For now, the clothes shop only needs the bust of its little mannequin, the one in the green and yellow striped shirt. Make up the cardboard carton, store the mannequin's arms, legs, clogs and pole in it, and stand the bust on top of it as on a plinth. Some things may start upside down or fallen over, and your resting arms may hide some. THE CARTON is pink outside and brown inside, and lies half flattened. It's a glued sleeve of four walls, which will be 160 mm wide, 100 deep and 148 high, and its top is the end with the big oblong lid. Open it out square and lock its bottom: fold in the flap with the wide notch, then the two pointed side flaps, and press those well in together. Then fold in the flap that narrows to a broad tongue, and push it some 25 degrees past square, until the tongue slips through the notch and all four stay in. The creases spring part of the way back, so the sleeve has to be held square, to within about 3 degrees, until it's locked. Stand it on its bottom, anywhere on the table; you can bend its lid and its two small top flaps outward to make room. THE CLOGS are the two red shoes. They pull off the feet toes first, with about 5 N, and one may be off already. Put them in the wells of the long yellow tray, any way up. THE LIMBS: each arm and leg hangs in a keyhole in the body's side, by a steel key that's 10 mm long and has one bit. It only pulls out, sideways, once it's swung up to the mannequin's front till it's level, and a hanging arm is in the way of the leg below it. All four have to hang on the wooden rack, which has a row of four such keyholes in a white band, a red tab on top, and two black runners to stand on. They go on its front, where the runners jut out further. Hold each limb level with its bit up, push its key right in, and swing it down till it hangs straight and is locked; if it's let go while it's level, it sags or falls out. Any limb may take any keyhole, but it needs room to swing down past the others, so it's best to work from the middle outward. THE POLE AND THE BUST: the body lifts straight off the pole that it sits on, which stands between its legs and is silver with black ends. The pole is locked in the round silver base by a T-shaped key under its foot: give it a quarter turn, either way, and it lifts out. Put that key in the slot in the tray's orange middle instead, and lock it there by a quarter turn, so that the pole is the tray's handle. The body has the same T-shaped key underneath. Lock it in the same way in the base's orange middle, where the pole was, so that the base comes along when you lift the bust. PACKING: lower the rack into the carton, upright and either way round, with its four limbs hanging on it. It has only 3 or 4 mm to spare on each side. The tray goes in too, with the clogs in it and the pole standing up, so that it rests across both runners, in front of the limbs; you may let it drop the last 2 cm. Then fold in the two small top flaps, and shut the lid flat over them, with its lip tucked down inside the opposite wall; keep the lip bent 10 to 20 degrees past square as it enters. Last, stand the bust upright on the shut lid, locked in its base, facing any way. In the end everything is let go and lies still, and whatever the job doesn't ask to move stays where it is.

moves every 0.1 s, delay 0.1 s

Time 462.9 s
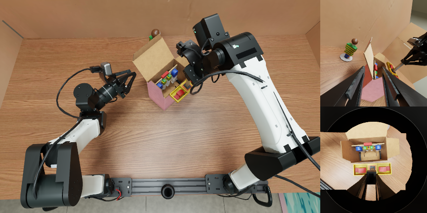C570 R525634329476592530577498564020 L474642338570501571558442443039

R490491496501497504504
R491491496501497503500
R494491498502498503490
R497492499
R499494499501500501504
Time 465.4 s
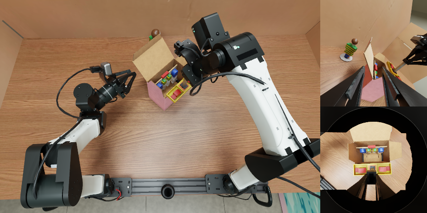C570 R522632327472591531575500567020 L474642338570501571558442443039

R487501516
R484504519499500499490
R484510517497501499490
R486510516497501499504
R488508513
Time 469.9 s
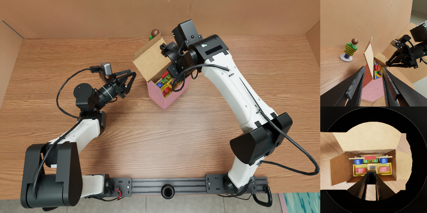C570 R513648338474592528575501567020 L474642338570501571558442443039

R503495494502500501490
R503495495
R503495495503500502504
R503496495503500502500
R503496494503500501490
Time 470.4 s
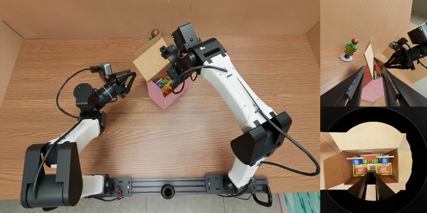C570 R513651338474592528575501566020 L474642338570501571558442443039

R503494495503500501490
R503495495503500502504
R503496495503500502500
R503496494503500502490
R503496495
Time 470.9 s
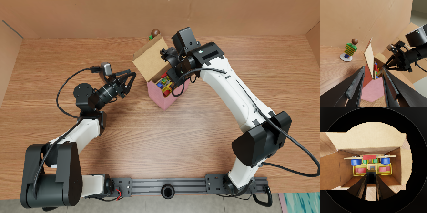C570 R513655338474592528575501567020 L474642338570501571558442443039

R503495495503500501504
R503494495
R502495495503500501490
R502496496503500502490
R502496495503500502504
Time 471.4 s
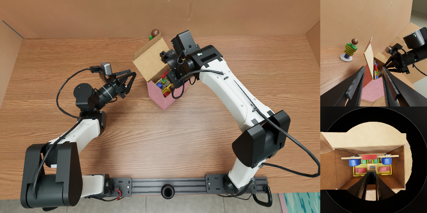C570 R513658338474592528575501567020 L474642338570501571558442443039

R503496495
R503496495503500502490
R502495496
R502495496502500501504
R502495496
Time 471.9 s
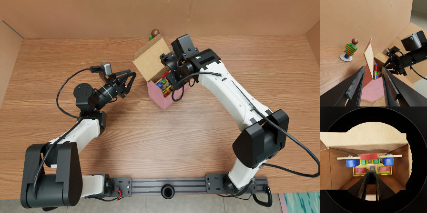C570 R513660338474592528575501567020 L474642338570501571558442443039

R502497496503500501490
R502499496
R502500495502500501504
R502497496
R502498496502500501490
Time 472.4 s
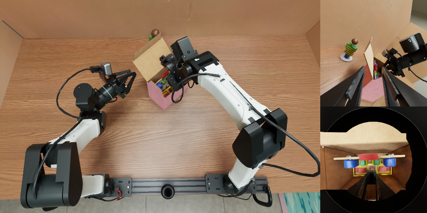C570 R513663338473592528574501567020 L474642338570501571558442443039

R502499496
R502499496502500501504
R502497496
R503496495501500501490
R503496495
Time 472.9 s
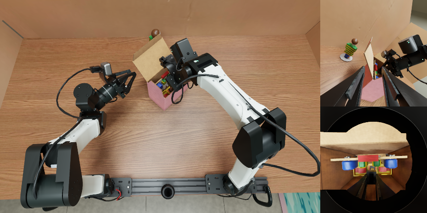C570 R512664339473592529574501567020 L474642338570501571558442443039

R503496495501500501504
R503496495
R503496495501500501490
R503496495
R503496497501500500504
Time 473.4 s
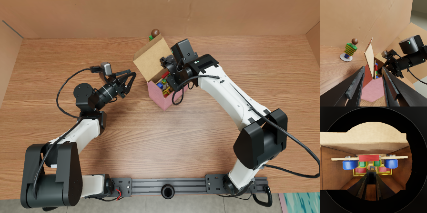C570 R513664338473592530574501567020 L474642338570501571558442443039

R502497499
R501497500501500500490
R500498500
R500498501500500500504
hold
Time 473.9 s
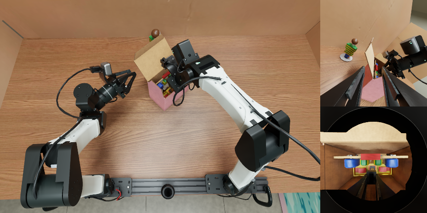C570 R513664337473591530574500567020 L474642338570501571558442443039

R500498501500500500490
hold
R500498501500500500504
hold
R500498501501500500490
